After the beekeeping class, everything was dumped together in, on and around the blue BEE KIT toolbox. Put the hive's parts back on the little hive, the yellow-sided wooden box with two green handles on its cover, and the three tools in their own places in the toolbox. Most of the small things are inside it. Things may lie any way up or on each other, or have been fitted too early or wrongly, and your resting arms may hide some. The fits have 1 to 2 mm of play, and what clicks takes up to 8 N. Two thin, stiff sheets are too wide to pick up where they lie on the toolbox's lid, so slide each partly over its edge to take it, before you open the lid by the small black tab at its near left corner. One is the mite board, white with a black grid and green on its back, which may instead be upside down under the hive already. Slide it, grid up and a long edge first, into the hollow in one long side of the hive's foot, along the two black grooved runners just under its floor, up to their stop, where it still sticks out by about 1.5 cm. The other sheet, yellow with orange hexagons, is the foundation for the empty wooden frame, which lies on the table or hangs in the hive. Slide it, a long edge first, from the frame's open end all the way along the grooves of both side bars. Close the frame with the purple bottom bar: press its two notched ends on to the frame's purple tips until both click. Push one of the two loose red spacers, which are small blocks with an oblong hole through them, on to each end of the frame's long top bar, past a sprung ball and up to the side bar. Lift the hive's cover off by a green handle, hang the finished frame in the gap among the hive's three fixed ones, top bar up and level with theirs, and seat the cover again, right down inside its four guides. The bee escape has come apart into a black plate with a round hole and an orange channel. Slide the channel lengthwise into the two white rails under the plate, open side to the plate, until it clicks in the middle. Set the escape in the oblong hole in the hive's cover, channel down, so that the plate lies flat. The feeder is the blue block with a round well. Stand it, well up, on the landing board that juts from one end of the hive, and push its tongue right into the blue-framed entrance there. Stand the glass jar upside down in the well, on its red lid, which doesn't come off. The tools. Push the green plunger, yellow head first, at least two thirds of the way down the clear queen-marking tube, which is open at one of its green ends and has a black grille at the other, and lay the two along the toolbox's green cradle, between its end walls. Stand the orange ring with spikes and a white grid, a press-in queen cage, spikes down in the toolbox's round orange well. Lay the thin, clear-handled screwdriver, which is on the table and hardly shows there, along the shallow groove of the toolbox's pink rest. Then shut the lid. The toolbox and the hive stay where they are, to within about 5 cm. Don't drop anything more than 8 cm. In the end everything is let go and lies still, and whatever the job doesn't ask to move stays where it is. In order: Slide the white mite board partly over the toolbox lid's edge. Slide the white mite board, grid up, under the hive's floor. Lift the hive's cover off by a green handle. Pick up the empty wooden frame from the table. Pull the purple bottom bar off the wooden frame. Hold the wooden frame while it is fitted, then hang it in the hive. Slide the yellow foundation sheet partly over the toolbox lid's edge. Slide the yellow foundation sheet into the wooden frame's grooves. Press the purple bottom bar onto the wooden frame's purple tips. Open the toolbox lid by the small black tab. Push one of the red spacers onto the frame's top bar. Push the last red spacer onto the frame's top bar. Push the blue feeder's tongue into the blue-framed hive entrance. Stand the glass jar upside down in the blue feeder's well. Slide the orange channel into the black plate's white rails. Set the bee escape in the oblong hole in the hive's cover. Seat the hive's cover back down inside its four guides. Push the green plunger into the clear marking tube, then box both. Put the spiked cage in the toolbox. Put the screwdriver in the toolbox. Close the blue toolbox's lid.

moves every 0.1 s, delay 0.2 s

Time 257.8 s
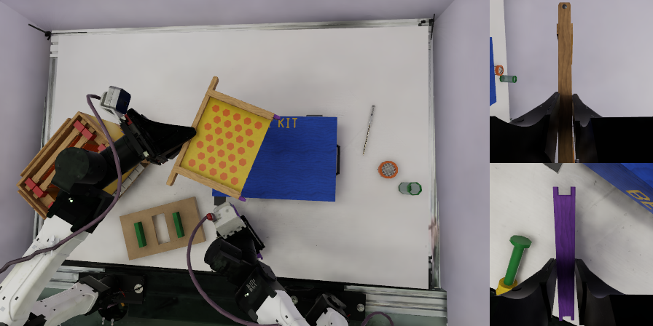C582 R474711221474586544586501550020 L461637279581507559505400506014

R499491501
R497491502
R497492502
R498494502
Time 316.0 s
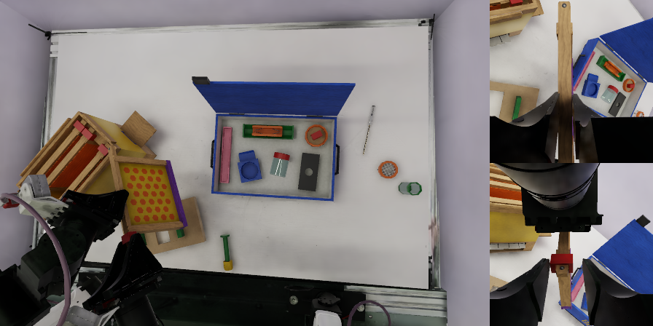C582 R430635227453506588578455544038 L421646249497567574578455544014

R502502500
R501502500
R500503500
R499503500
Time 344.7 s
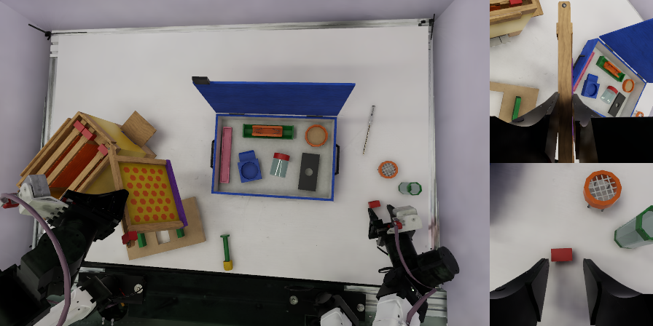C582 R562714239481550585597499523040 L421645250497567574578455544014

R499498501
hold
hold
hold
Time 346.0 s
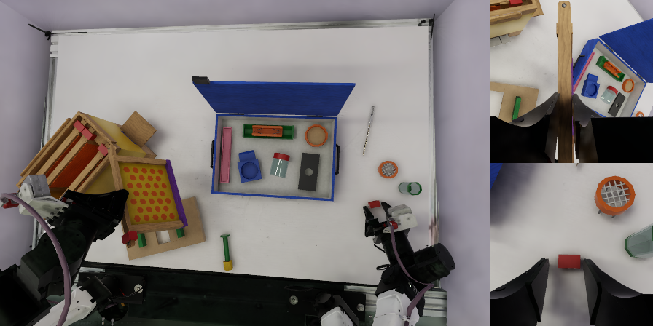C582 R559716240476547585596499527040 L421645250497567574578455544014

R503508502499503500500
R503505501499503500500
R503502501499503499500
R503502500498503500500
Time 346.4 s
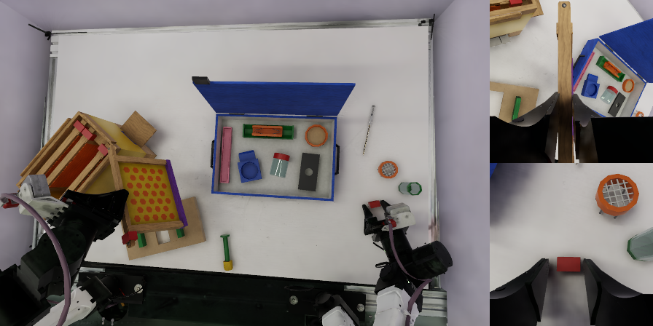C582 R559718241476547585596499528040 L421645250497567574578455544014

R502503499498503500500
R502503499498503500500
R502503499498503500500
R502502499
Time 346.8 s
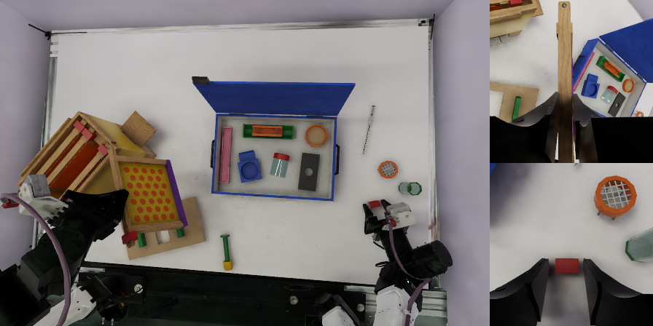C582 R560718241476547585596499527040 L421645250497567574578455544014

hold
hold
hold
hold
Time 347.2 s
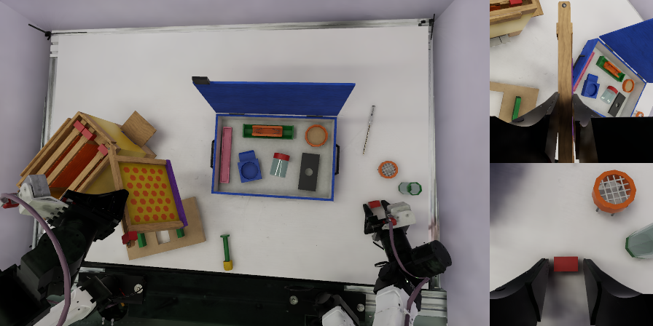C582 R560719241478548585597500525040 L421645250497567574578455544014

hold
R500499500501500500460
R500499500501500500460
R500495500501500500474
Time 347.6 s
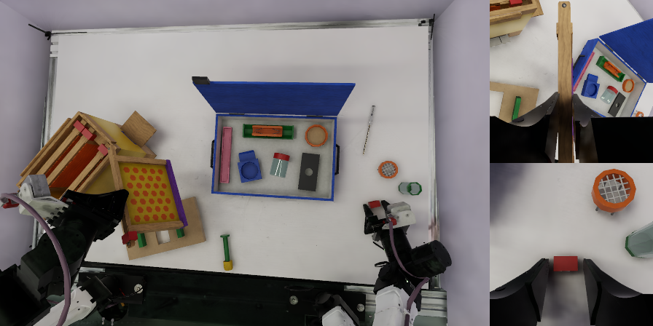C582 R560719241478548585597500525040 L421645250497567574578455544014

R500491500500500500476
R500482500500500500476
R499475500500500500476
R500466501
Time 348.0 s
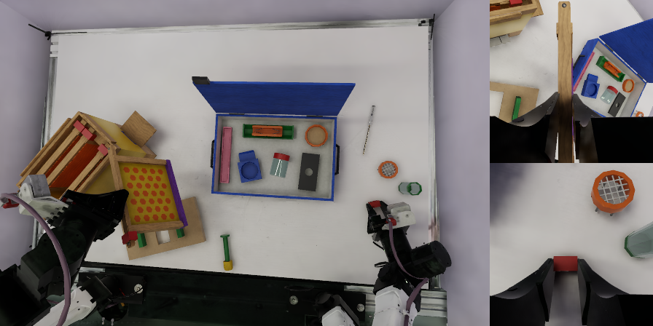C582 R560718241479548585597499525025 L421645250497567574578455544014

R501459502
R500470501
R499483499498500503490
R497497497497500504490
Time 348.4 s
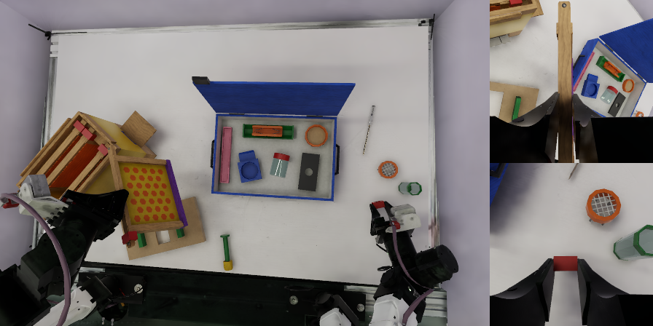C582 R560710241480547586597496525025 L421645250497567574578455544014

R497500498497500504490
R499498500
R500497500
R501496501
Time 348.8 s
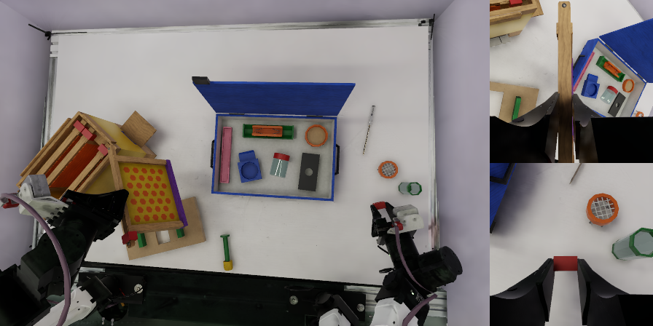C582 R560707241479547586597498525025 L421645250497567574578455544014

R502496502
R501498501
hold
hold
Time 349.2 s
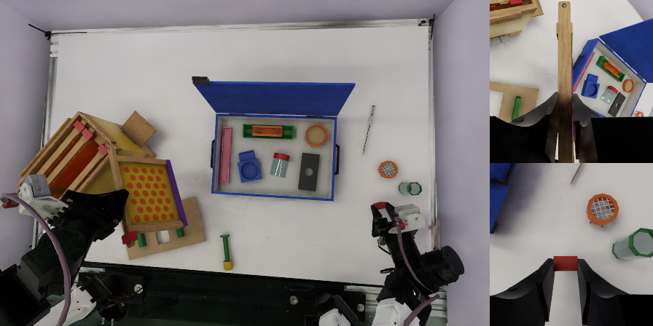C582 R560706241479548585597499524025 L421645250497567574578455544014

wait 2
R500500500 L501501500501503501490
L501501500502507501490
R496497500500498500490 L502502498504513502490
R492494500500496500490 L502501496506518503490
R484487500500493500490 L503498495508523502490
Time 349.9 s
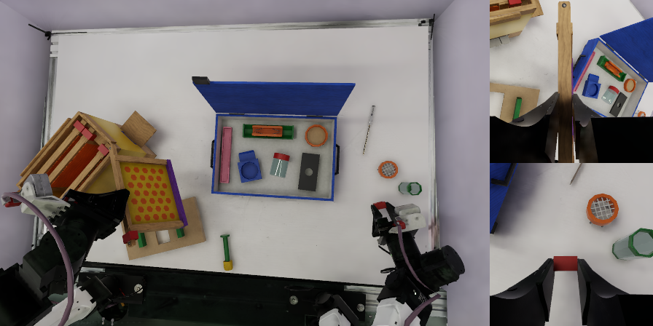C582 R560706241479548585597499524025 L421646250497567575578455543014

R477479501500490499490 L505496496510527502490
R467470502501485498490 L508496497510528502490
R462466500501483498490 L511496498510529503490
R466473498501485498490 L513495500509525502490
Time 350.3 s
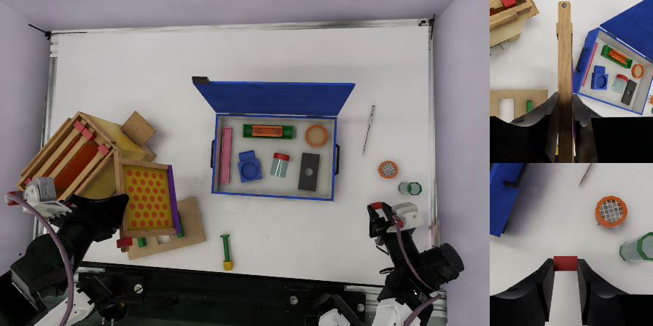C582 R556704241474549583596502529025 L420649247508563577587457526014

R463476496500485499490 L513495500509524501490
R461478495499484500490 L512495499509523501490
R459475496499483500490 L510495498509523501490
R457473496500482499490 L510494497509524501490
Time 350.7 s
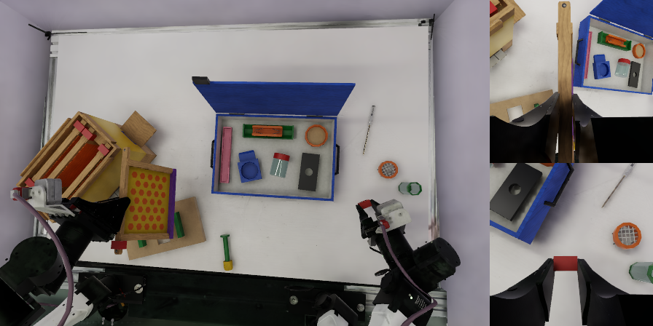C582 R547695242464549579591500542025 L421650247522560577591460505014

R456474495500481499490 L511494497509524500490
R455477494500481499490 L511495496509524500490
R455477494500481499490 L512495495509525501490
R455478494500481499490 L512495495510525501490
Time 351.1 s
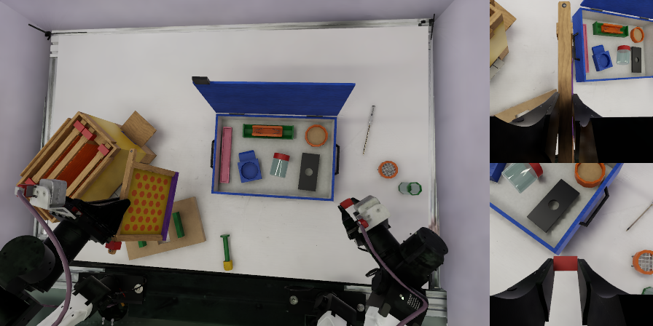C582 R535688243450550571582500557025 L420651246533557575592462488014

R457479494500482499490 L512493495510525500490
R457479495500482499490 L512494495510525500490
R458480495499482499490 L512494494510526500490
R460483496498483499490 L512494493510526500490
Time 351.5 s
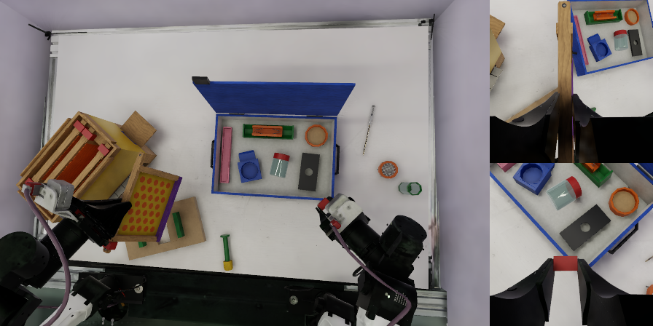C582 R521681243437550560569500572025 L421653245545555570589465471014

R460484496498483499490 L512495492511526500490
R460484496498484498490 L512495492511526500490
R462484496498484498490 L512494492511526500490
R462483497498484498490 L512494492510526500490
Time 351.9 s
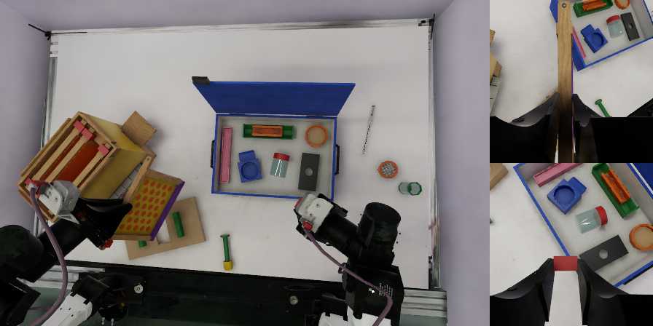C582 R507675243427550546553500585025 L421654244555553564583469454014

R463484497497485498490 L512495491510527500490
R463486496498485498490 L512497491509526500490
R462485495498484498490 L511499491509527501490
R462484495498484497490 L511501491508527501490
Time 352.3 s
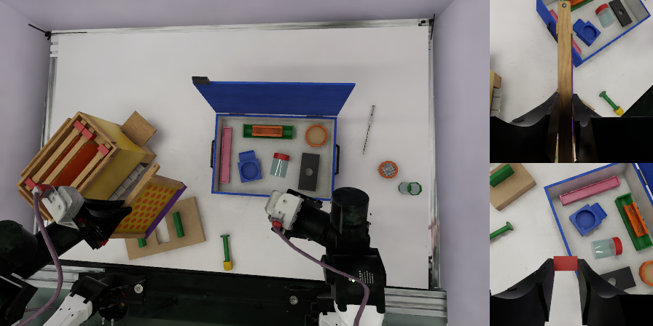C582 R494669243419550531536501593025 L422653243565550557574475438014

R463484496499484497490 L510501490507527501490
R463484495499484497490 L510501488507527501490
R463485494499483497490 L510498487507527500490
R464485494499483498490 L510495486508526499490
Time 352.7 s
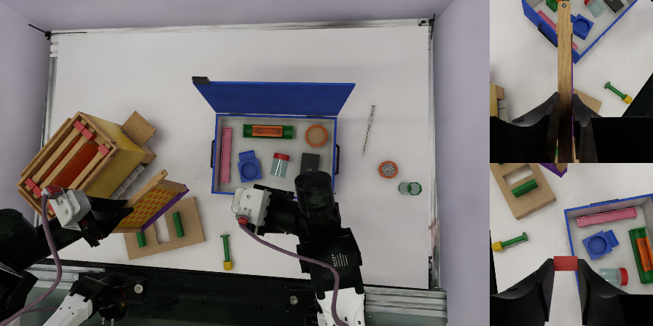C582 R481663243415551515520503598025 L422656243573550547562481424014

R463485494500482498490 L510493486508527499490
R464487492499483498490 L509493486508528499490
R467487491499484499490 L509494486507527498490
R471490489499486499490 L508495485506526498490
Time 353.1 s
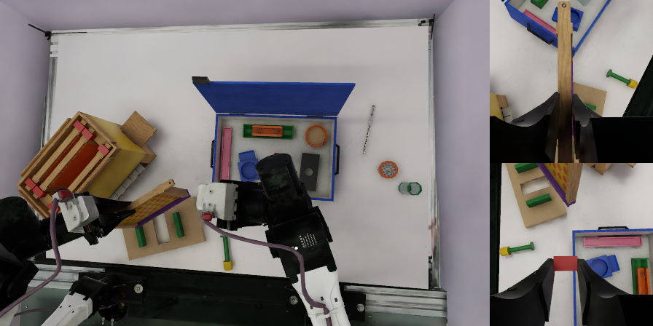C582 R469658244415553501503504600025 L423657241578551536548487413014

R477493488499489499490 L508495484505524497490
R481494489499491500490 L509494484505523497490
R484495490499492500490 L508493485504520496490
R488496492499494500490 L508493485502516495490
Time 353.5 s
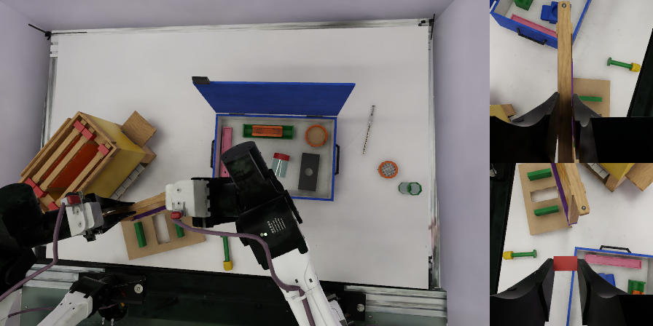C582 R460655244416554491492504600025 L423659240582553524531494405014

R490498493499495501490 L507491486501512494490
R490499492500496501490 L507490488500510493490
R489498492500497501490 L507489490499508493490
R488498493500497501490 L508489491499507493490
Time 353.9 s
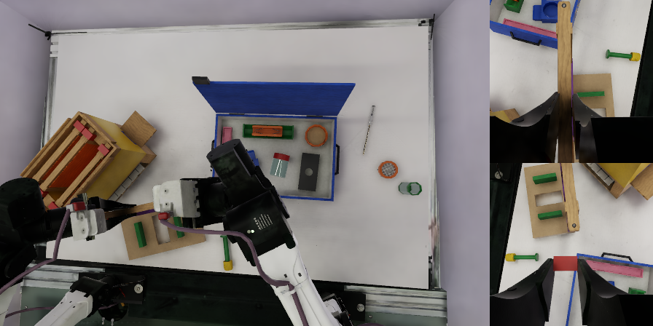C582 R457654243417554487488505599025 L423659239583554517522498403014

R487498495 L508489491498506493490
R489498498 L507491491498506493490
R491498500 L506492493498505494490
R494497501 L505495494498503495490
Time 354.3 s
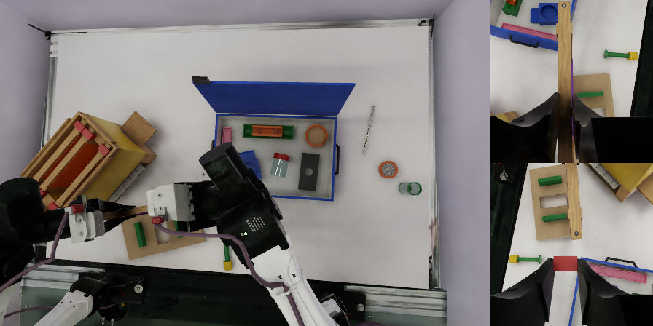C582 R454654241417554485486506599025 L424659239583553516519498402014

R495497501 L504497496499502497490
R496497501 L503498497
R496498501 L501499498
R496498501
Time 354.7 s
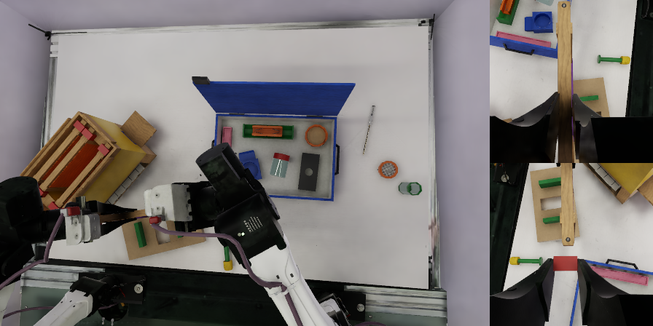C582 R453654241417554484485507599025 L425657237586549511515496401014

R497499501
hold
hold
hold
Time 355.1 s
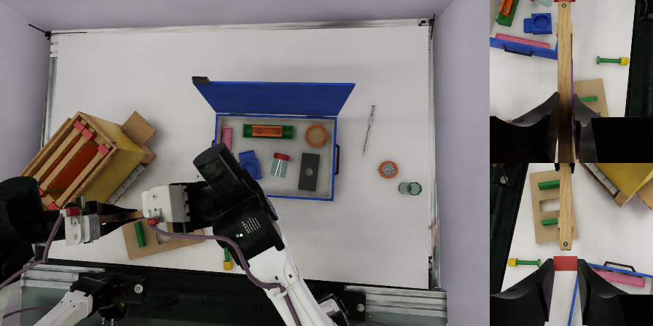C582 R452653241417553484485505599025 L425657237587548511515496401014

hold
R500501500
R499501499500500499490
R498502499
R497502499500499498490 L500502501
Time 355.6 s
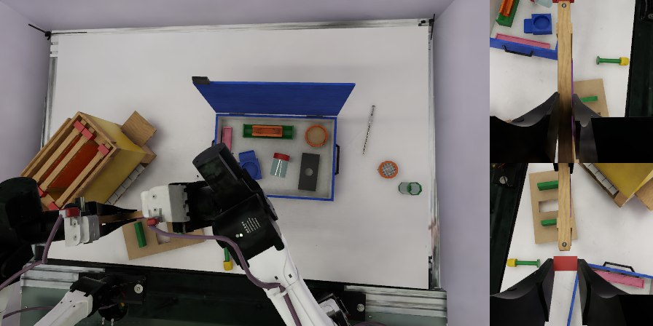C582 R452653241417553485485505599025 L425656237587548511515496401014

R498502499 L500502501
R499502500 L500502501
R502503498 L499502502
R503503498 L499502502
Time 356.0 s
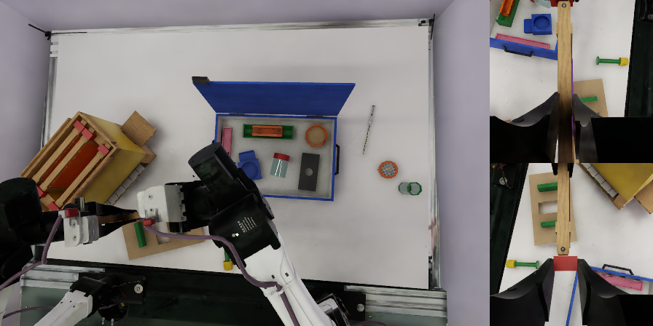C582 R450653241417553484484504599025 L425656236587548511515496401014

R503503498 L499502501
R503503498 L500502501
R503502498 L500502501
R502502498
R501501498
L499501501
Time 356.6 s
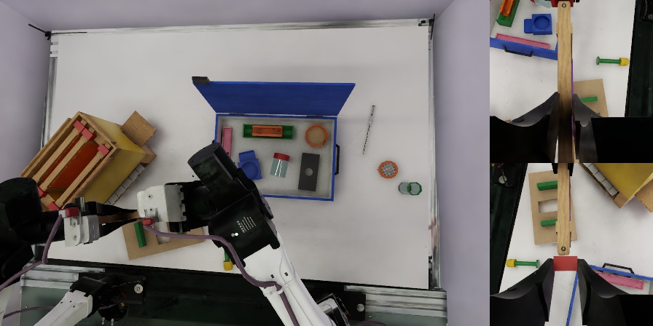C582 R451654241417554484484504599025 L425656237587548511515496401014

hold
hold
hold
hold
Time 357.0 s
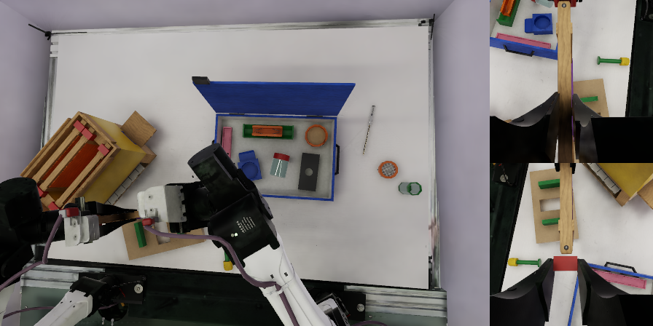C582 R451654240418555484484506599025 L425656237587548512516496401014

R498500500
R496500500501500501490
R494500500501500502490
R493500501501499503490
R495500502
R496500501
R497501500
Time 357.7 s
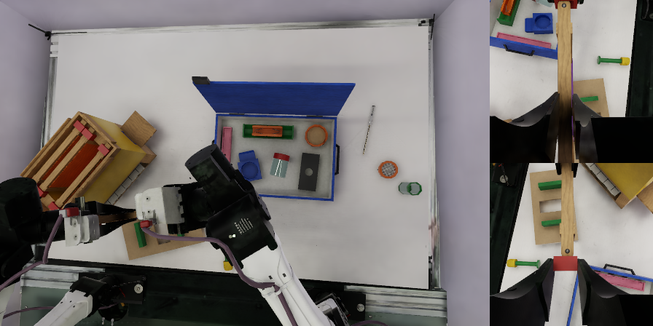C582 R450654240418554484483504598025 L425656237587549512516496401014

R497501500
R497501500
R498501500
R498501500
hold
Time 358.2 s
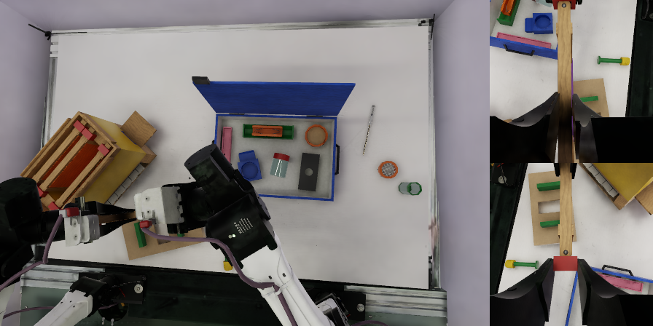C582 R449654241417554484483503599025 L425656237587549512516496401014

hold
hold
hold
hold
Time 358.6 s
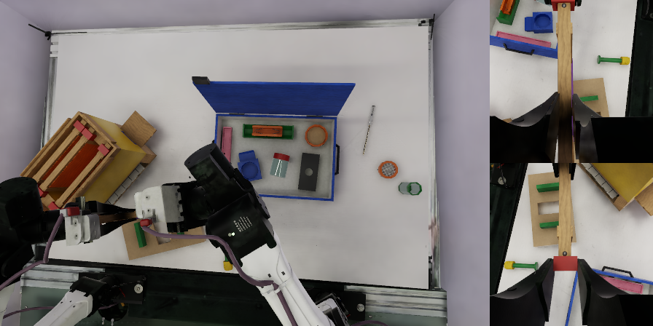C582 R449654241417553484483504598025 L425657237586549512516496401014

hold
hold
L504500500
L508500501500501498490
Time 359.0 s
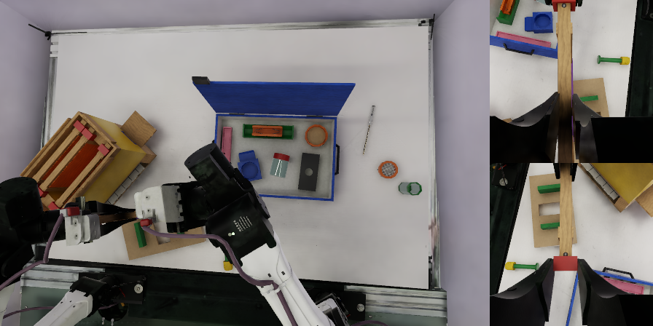C582 R449654241417553483483504598025 L425657237586549512516496401014

L513500503501501497490
L517500505502502496490
L521500506503503495490
L521499507503503494490
L521499507502504493490
